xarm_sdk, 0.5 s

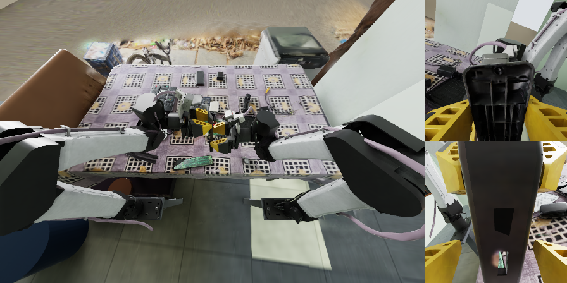R 255 -5 147, -2 100 -5, 93 1 -38, 75. L 284 14 206, 0 -100 -1, -93 -1 36, 50. Camera 47 -4 555, 42 1 -91, 0 -100 -1
right.set_servo_cartesian([254.6, -4.8, 146.8, -97.0, -67.7, 7.9])
right.set_gripper_position(681)
left.set_servo_cartesian([283.6, 13.7, 206.3, 92.0, -68.9, -1.7])
left.set_gripper_position(449)

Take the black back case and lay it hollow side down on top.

right.set_servo_cartesian([261.6, 3.5, 153.8, -95.9, -68.6, 6.3])
right.set_gripper_position(685)
left.set_servo_cartesian([283.5, 13.7, 206.3, 92.0, -68.9, -1.7])
left.set_gripper_position(390)
